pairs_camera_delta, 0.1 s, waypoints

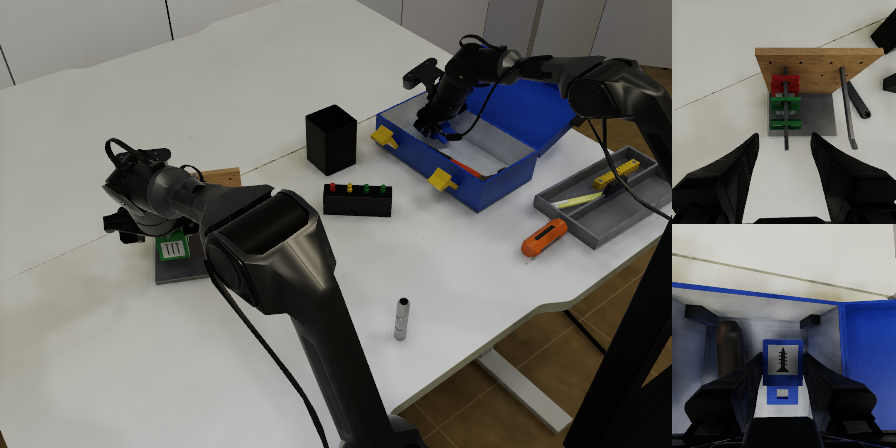R 201 -207 1336, -13 32 94, 76 -57 31, 45. L -260 9 987, -10 28 95, 98 -14 14, 62. Camera 803, 0 -73 -68

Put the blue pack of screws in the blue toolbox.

R: position x=-4 y=+9 z=+5 rotation rx=-0.6 ry=+0.2 rz=-0.7 grip=-45 | L: position x=+0 y=+0 z=+0 rotation rx=-0.1 ry=+0.1 rz=+0.0 grip=+1
